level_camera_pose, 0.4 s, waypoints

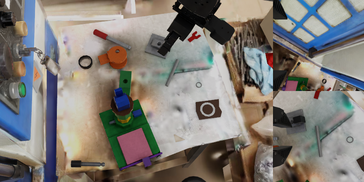R 91 931 520, -26 96 5, -50 -9 -86, 43. L -209 511 -73, -32 84 44, 81 0 59, 108. Camera 1039, 0 93 37, 100 0 0
R523733380474596505450491414043 L448628232468584544581500559108

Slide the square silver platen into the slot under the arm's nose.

R529740391484598506464500407042
